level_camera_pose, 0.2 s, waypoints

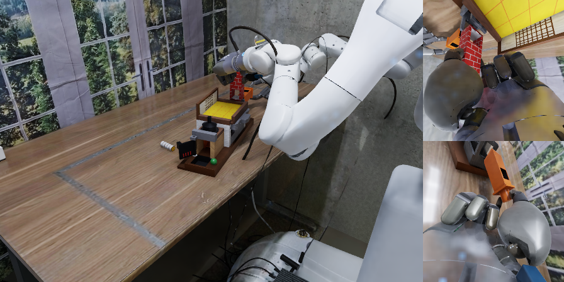R 158 465 1293, -93 0 -37, -1 -100 4, 20, tips -67 -145 228, -65 -175 228, -38 -144 129, -10 -143 128, 2 -156 117. L 89 369 1130, 18 87 46, -92 -1 39, 40, tips -66 139 223, -67 191 224, -30 148 125, -9 148 127, 6 160 114. Camera 550, 0 48 88, 100 0 0
R540616573407500463499400504020t500500500i500500500m500500500r500500500l500500500 L522592533518587546408499539040t500500500i500500500m500500500r500500500l500500500

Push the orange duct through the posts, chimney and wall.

R539617571407500463499400504004 L522592533518587546408499539025
